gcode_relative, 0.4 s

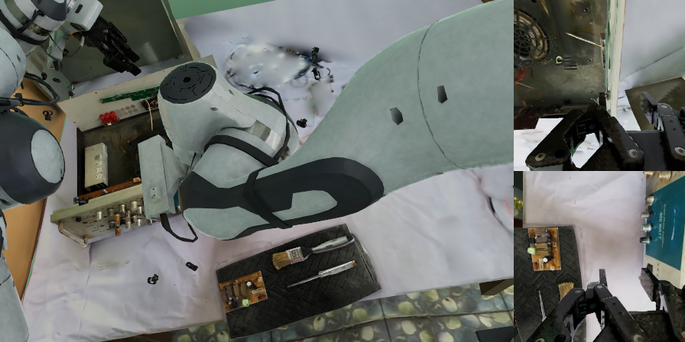R 348 150 180, 4 14 -99, 99 13 6, 46. L 779 341 182, 4 -34 -94, 99 13 -1, 47. Camera 10 8 834, 51 8 -85, -12 -98 -16

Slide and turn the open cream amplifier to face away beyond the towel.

T1 G91 G1 X25.9 Y40.2 Z1.6 A1.2 B1.0 C-0.2 S52.5
T2 G91 G1 X0.0 Y0.0 Z0.0 A0.0 B0.0 C0.0 S47.3
